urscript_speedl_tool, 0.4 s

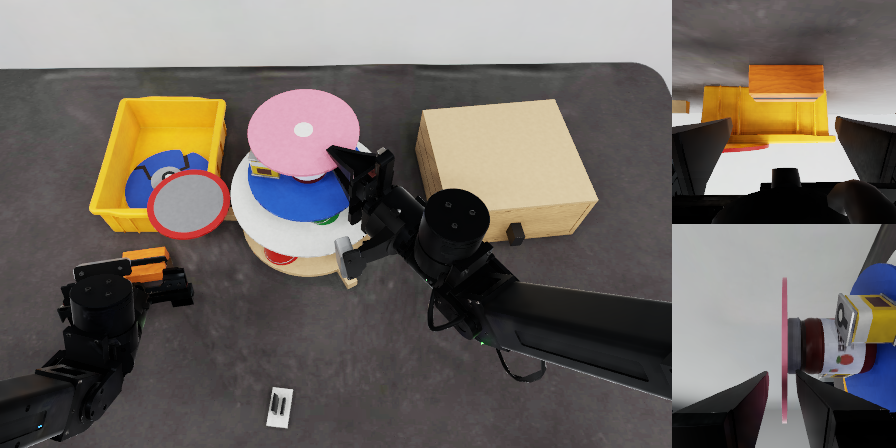R -2 503 392, -65 -1 76, -1 100 0, 20. L -290 681 329, -15 50 85, -99 -1 -17, 85. Camera 734, -1 86 51, 100 1 0

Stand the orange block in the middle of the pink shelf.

speedl(in_tool([0.000, 0.000, 0.000, 0.00, 0.00, 0.00]), a=5) # right
rq_move(196) # right
speedl(in_tool([0.018, 0.001, 0.031, -0.01, 0.01, 0.00]), a=5) # left
rq_move(8) # left
